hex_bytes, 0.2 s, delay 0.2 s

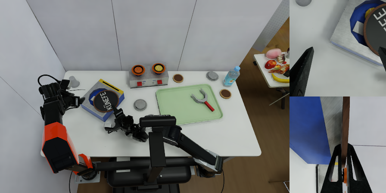R -166 867 473, -60 1 80, -1 -100 0, 5. L -349 760 465, 8 71 70, 99 0 -11, 89. Camera 955, 1 85 53, 100 -1 0

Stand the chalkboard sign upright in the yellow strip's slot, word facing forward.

7FE7E9802800800800FFF8008008008008008000E9
